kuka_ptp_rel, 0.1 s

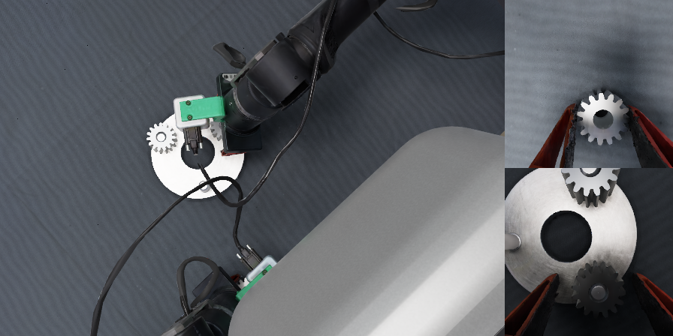R joints 11 150 -60 -44 -74 39, 367 -71 26, 21 28 -94, 79 -61 -1, 66. L joints 7 144 -37 53 82 -10, 176 76 19, 0 -35 -94, -100 3 -1, 42. Camera 198 42 921, 11 -11 -99, -70 -71 0

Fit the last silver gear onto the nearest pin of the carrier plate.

R: PTP_REL {A1 0.21, A2 0.09, A3 -0.02, A4 0.13, A5 0.27, A6 -0.13}
L: GRIP(0.0)
